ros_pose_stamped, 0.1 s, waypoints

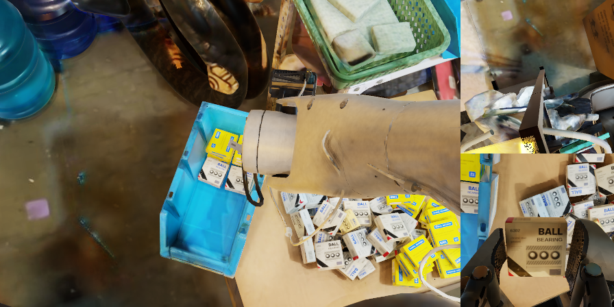R 455 -163 188, 24 -25 -94, -40 -91 14, 50. L 461 341 474, 54 -14 -83, -29 -96 -3, 121. Camera 186 27 1016, 34 -9 -94, -26 -96 0
right_pose: {position: {x: 0.4546, y: -0.1633, z: 0.1879}, orientation: {x: 0.965, y: -0.193, z: 0.147, w: 0.100}}
right_gripper: {position: 0.0502}
left_pose: {position: {x: 0.4612, y: 0.3405, z: 0.4742}, orientation: {x: 0.946, y: -0.145, z: 0.290, w: 0.029}}
left_gripper: {position: 0.1206}

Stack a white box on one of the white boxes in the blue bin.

right_pose: {position: {x: 0.4789, y: -0.1151, z: 0.1844}, orientation: {x: 0.956, y: -0.217, z: 0.154, w: 0.121}}
right_gripper: {position: 0.0088}
